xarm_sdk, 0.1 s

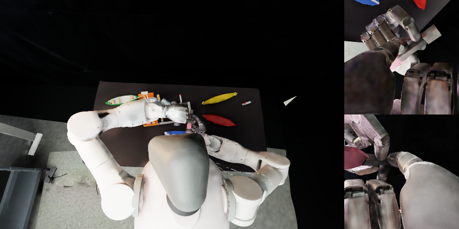R 389 -49 260, 46 26 85, -16 -91 37, 8, tips -39 -89 189, -36 -106 193, -20 -80 98, 0 -81 92, 18 -88 81. L 363 -47 258, 21 -59 -78, -14 -81 57, 9, tips -38 87 187, -36 108 191, -16 79 100, 3 80 94, 21 85 83. Camera 67 45 1156, 34 1 -94, 4 -100 0
right.set_servo_cartesian([389.4, -49.4, 259.7, 23.7, -22.1, 160.7])
right.set_gripper_position(68)
right.move_thumb(-38.8, -88.7, 188.9)
right.move_index(-35.8, -105.6, 192.9)
right.move_middle(-20.5, -79.6, 98.2)
right.move_ring(-0.2, -80.7, 92.5)
right.move_little(18.2, -88.2, 80.8)
left.set_servo_cartesian([363.4, -46.5, 257.9, 143.7, -14.9, 0.7])
left.set_gripper_position(82)
left.move_thumb(-37.7, 86.5, 186.9)
left.move_index(-36.2, 107.7, 191.3)
left.move_middle(-16.1, 79.3, 100.4)
left.move_ring(3.0, 79.5, 93.8)
left.move_little(21.4, 84.9, 82.7)

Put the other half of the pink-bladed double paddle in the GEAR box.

right.set_servo_cartesian([389.4, -49.5, 259.7, 23.8, -22.1, 160.7])
right.set_gripper_position(252)
right.move_thumb(-39.7, -86.8, 190.0)
right.move_index(-36.2, -106.9, 193.5)
left.set_gripper_position(0)
left.move_middle(-16.1, 79.3, 100.5)
